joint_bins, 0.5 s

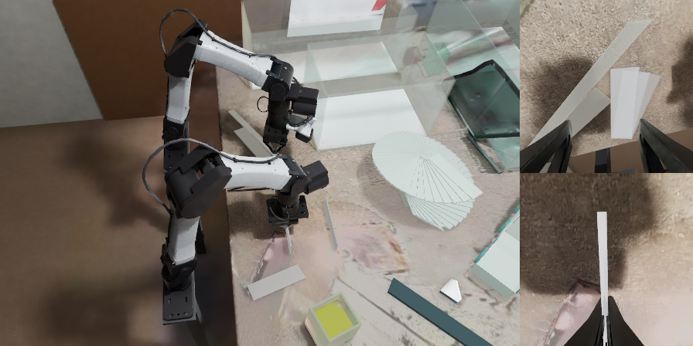R joints 21 104 68 -53 0 -69, 300 -117 42, 2 0 -100, 100 0 2, 3. L joints -19 102 82 -70 0 -2, 307 120 109, -1 0 -100, -31 -95 1, 60. Camera 159 -673 1082, 7 58 -81, 99 -12 0

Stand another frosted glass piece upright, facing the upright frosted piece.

129 128 126 130 130 129 0 128 128 128 128 128 128 155
